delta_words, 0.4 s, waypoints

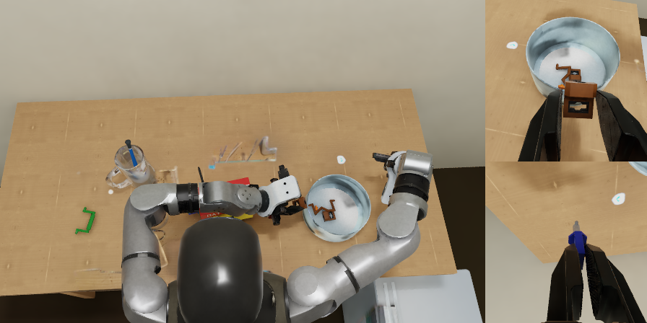R 364 895 370, 8 91 40, -98 -1 21, 6. L 140 891 275, 81 57 15, 21 -4 -98, 25. Camera 1046, 1 92 39, 100 -1 0

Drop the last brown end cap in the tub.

R right 0 tipaway 0 close 6 L right 71 down 31 away 7 tipaway 5 ccw 2 tipright 10 close 25
